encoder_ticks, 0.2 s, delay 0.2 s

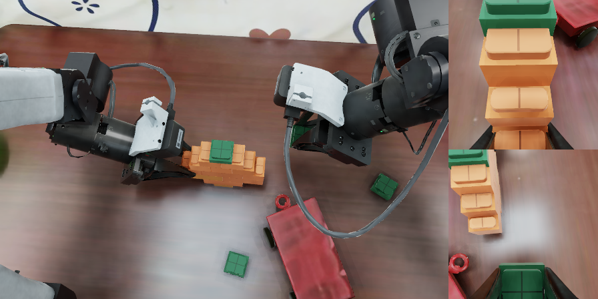R joints 14 84 56 -47 -30 -64, 267 -78 120, 11 54 -83, 99 -14 4, 30. L joints 0 101 46 -40 57 95, 243 87 55, -6 -84 -54, -100 5 2, 30. Camera 54 4 566, 39 5 -92, 6 -100 -3
2204,3002,2690,1513,1705,1315,30,2044,3199,2569,1589,2702,3132,30

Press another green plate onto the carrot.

2372,3009,2801,1484,1735,1432,0,2044,3199,2569,1590,2702,3132,0
